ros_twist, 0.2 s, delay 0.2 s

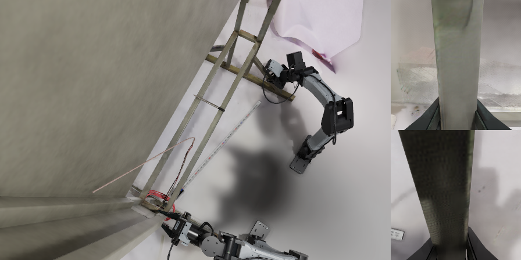R 352 -453 99, 55 4 -83, 9 -100 1, 22. L 397 345 451, 99 14 10, 14 -99 0, 26. Camera 334 236 1385, 13 -20 -97, -83 -56 0

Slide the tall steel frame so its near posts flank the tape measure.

right_twist: {linear: {x: -0.023, y: 0.005, z: -0.001}, angular: {x: -0.01, y: 0.00, z: -0.03}}
right_gripper: {position: 0.000}
left_twist: {linear: {x: 0.005, y: 0.002, z: 0.000}, angular: {x: 0.01, y: -0.01, z: -0.03}}
left_gripper: {position: 0.000}
